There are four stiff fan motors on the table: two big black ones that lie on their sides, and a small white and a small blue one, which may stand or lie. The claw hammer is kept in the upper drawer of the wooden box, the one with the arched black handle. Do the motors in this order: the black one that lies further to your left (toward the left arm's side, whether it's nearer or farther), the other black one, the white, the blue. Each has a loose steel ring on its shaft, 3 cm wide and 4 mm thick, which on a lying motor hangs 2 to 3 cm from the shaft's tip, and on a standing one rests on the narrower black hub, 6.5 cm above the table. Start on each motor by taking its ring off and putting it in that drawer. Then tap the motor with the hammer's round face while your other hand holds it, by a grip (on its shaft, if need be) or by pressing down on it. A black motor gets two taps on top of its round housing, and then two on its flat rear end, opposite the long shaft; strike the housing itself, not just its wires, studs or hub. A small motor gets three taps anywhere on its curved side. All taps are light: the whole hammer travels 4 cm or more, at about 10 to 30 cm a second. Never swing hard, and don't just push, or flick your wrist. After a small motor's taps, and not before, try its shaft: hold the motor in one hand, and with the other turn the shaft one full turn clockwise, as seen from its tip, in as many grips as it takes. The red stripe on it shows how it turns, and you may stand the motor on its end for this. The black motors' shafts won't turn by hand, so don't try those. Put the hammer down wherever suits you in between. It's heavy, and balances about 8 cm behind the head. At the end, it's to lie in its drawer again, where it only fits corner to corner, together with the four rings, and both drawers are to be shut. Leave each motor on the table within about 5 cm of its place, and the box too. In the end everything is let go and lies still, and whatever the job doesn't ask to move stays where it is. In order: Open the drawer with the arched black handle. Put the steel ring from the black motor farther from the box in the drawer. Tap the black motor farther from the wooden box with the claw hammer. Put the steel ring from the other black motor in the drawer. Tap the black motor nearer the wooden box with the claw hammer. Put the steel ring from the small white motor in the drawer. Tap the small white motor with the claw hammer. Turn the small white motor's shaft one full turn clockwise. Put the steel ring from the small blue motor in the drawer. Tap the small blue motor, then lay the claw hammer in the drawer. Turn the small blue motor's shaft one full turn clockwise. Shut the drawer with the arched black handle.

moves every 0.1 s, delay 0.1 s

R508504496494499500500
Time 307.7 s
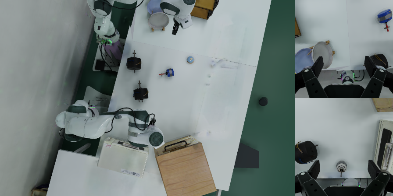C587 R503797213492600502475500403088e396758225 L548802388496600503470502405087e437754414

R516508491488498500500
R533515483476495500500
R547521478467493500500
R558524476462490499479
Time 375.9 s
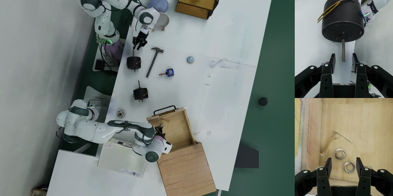C587 R527812208524593526532518407048e396759224 L474869372452559435423436498040e416751420

R499465559493530513500
R500483571492537514500
R500493576492541514500
R500505575493544512500
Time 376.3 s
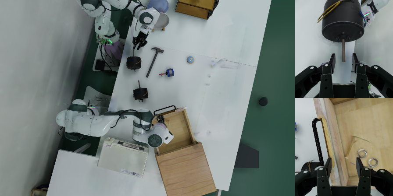C587 R527803230519597515500516401048e397759229 L474869372452559435423436498040e416751420

R500513572494545511500
R500522569495546509500
R499527568496546508500
R498532566497544506500
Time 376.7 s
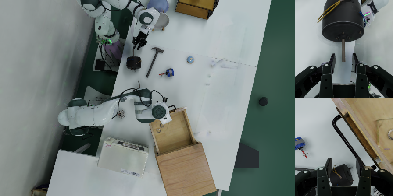C587 R527809255514599506457512410048e400760235 L474869372452559435423436498040e416751420

R498535566498543505500
R498539564500542503500
R499541564502540501500
R498545563503538501500
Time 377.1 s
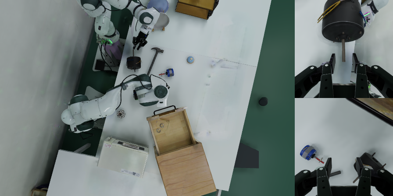C587 R526820277510599505425511435048e404763240 L474869372452559435423436498040e416751420

R495547562504537501500
R493548563505535501500
R491549564507534501500
R489549565508532502500
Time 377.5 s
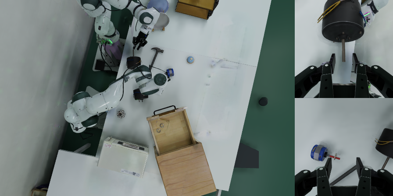C587 R526834298510599508407512465048e408766246 L474869372452559435423436498040e416751420

R487549566510531503500
R487549566510530503500
R486549567511529503500
R485550567511527504500
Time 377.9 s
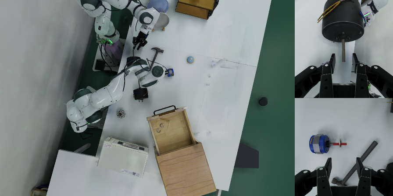C587 R523849319511598516401512494048e411769251 L474869372452559435423436498040e416751420

R484550567511526504500
R483550566511525505500
R483551566511524505500
R483547561510522505500
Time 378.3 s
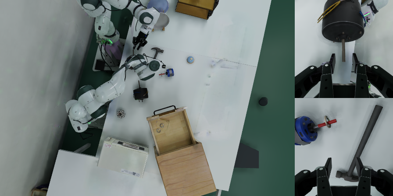C587 R519864339511596526402507518048e415774257 L474869372452559435423436498040e416751420

R484544556509519504500
R488532542506515503500
R491522530504512503500
R494510517503508502500
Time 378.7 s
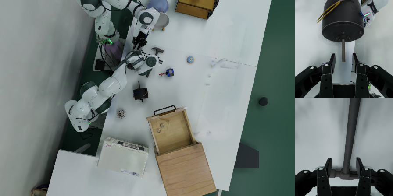C587 R515877353512594531405501533048e418780263 L474869372452559435423436498040e416751420

R497501510502505501500
R498498506501504500500
R498497505500503500500
R497498504
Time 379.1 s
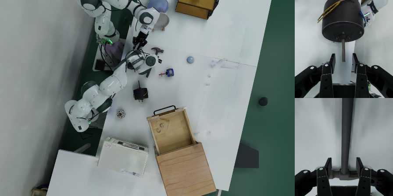C587 R515877355512594532406500535048e418781264 L474869372452559435423436498040e416751420

R497499504
R497499503
R498499502
hold
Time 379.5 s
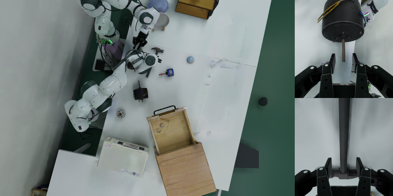C587 R515877356512594532407499537048e418781264 L474869372452559435423436498040e416751420

hold
R501499498
R500499498
hold
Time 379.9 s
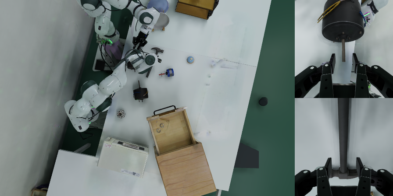C587 R515877356513594532407500537048e418781265 L474869372452559435423436498040e416751420

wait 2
R500505501
R501511503
R502522506
R504533510
R505537511
R507535511
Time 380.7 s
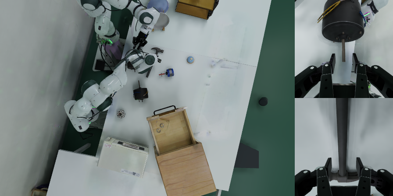C587 R514883357512594532407500537048e419783266 L474869372452559435423436498040e416751420

R508526510
R508517508
R507510506
R506506504
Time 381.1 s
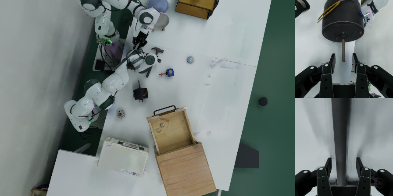C587 R515889359512594532407500537048e421787268 L474869372452559435423436498040e416751420

R506504503
R505504502
R505505502
R504505502
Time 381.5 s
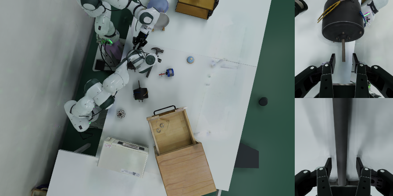C587 R516889360512594532407500537048e421787269 L474869372452559435423436498040e416751420

R503504501500500500460
R502502501500500500460
R501500501500500500460
R498501499500500500470
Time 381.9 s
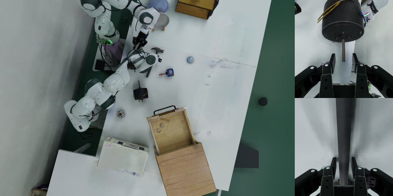C587 R517890360513594532407500537021e422788269 L474869372452559435423436498040e416751420

R498501499500500501480
R498501499500500501480
R498501499500500501480
R498501499
R498501499
R498501499
R498501499
R498501499
R498501499
R498501499
R498501499
R498501499
R498501499
R498501499
R498501499
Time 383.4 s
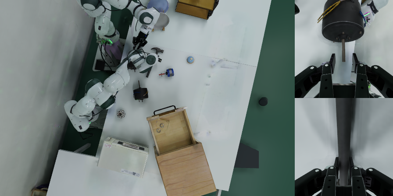C587 R517889360513594532407500537021e422788269 L474869372452559435423436498040e416751420

R498501499
R498501499
R498501499
R498501499
R498501499
R498495499
R498488499
R498475499
R498462499499499500490
R497448494494493499490
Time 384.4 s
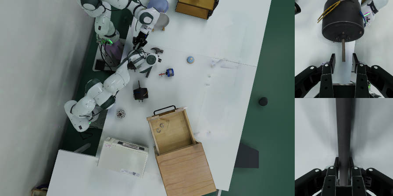C587 R515889359510595531407498537021e422788269 L474869372452559435423436498040e416751420

R497434490491488497490
R497424484485480496490
R495419480481473495490
R493421478478468495490
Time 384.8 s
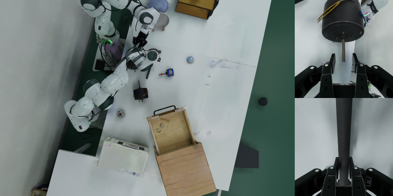C587 R511878353503599517403499523021e419785268 L474869372452559435423436498040e416751420

R493426478477466495490
R493433478476465496490
R494438478476465497490
R494441478475465498490
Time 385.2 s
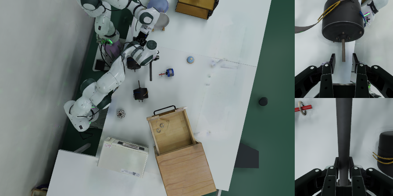C587 R505863344500600490400499491021e416783270 L474869372452559435423436498040e416751420

R495444478475465499490
R496447479474465499490
R496450479474466500490
R495452479473466500490
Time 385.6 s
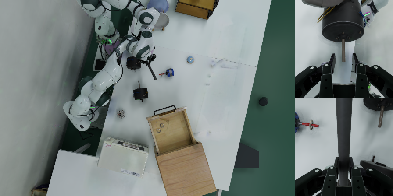C587 R500852334504593463408489461021e413783274 L474869372452559435423436498040e416751420

R494453478473466501490
R493454476471467501490
R490453473470467502490
R487454470469468502490 L507494494501502502500
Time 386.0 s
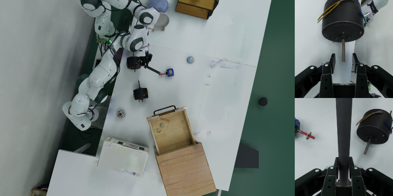C587 R496845326516578440424471442021e409782277 L474869372452559435423436498040e416751420

R485454467468468503490 L513488488503504503500
R483455464467469503490 L524478473506507507500
R482457461466470502490 L532471461509511510500
R480460460464471502490 L536471449511514513500
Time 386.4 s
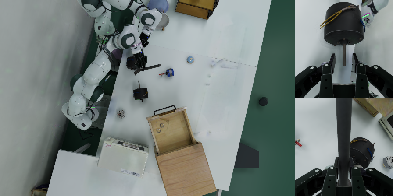C587 R492839318532556424441449437021e402777277 L479864366448560439425433497040e421751418

R479462459463471502490 L538475442511515514500
R478465458463472501490 L535485436511515514500
R478467458462473501490 L532492434511515515500
R477470458462474500490 L526500432512515514500
